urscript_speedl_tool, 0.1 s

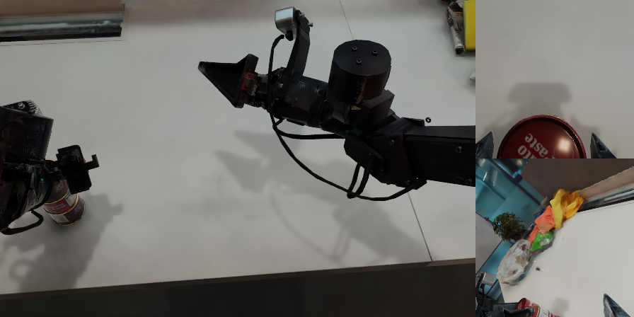R -22 393 405, -88 6 47, 36 73 58, 87. L -279 506 314, -23 76 61, 94 1 34, 64. Camera 609, 0 83 56, 100 0 0

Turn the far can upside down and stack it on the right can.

speedl(in_tool([0.000, 0.000, 0.000, 0.00, 0.00, 0.00]), a=5) # right
rq_move(1) # right
speedl(in_tool([-0.007, -0.003, -0.050, 0.03, 0.02, 0.02]), a=5) # left
rq_move(0) # left
